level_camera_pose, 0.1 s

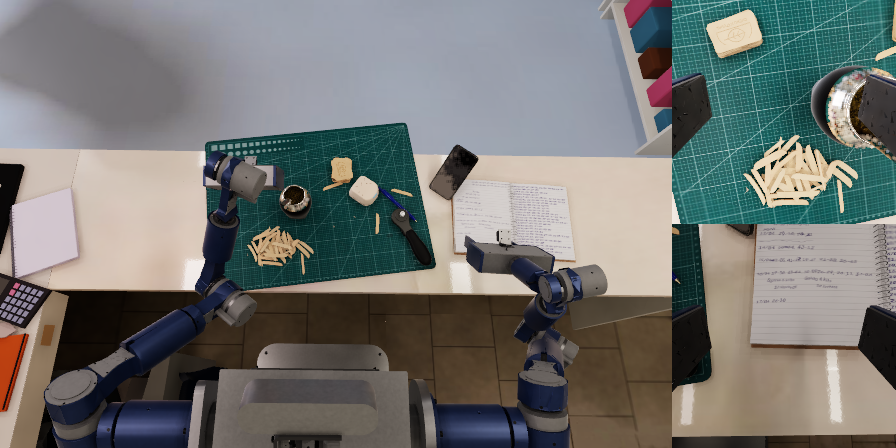R 381 1007 319, -1 84 54, 100 4 -4, 86. L -170 975 455, 10 94 32, 100 -9 -4, 86. Camera 1127, 1 94 34, 100 -2 0
R595752330499584554600504496086 L457744364510594532600491496086

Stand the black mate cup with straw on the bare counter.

R595752330498584554600504496086 L468744364507596528599496489086
